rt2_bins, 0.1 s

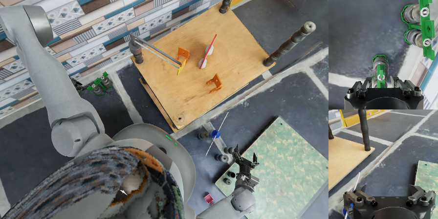R 427 -328 240, 79 23 -57, 26 -97 -2, 97. L 76 632 202, 26 -1 -97, 3 100 0, 39. Camera 128 8 1257, 16 14 -98, 67 -75 0

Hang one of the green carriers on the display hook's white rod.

0 128 128 128 128 128 128 0 130 127 119 128 128 128 148
